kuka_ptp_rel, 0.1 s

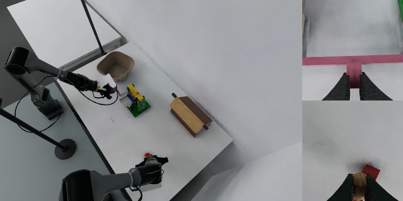R joints -18 94 -45 29 47 73, 281 -304 54, 20 31 -93, -91 40 -6, 15. L joints -33 94 -42 58 17 -79, 334 158 52, 56 -1 -83, -9 -100 -5, 13. Camera 187 -437 902, 30 41 -86, 80 -60 -1

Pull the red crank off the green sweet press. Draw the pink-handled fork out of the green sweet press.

R: PTP_REL {A1 0.07, A2 1.72, A3 -0.81, A4 0.19, A5 -0.69, A6 -0.30}
R: GRIP(0.0)
L: PTP_REL {A1 -0.16, A2 1.48, A3 0.60, A4 7.10, A5 -0.55, A6 -7.59}
L: GRIP(0.0)
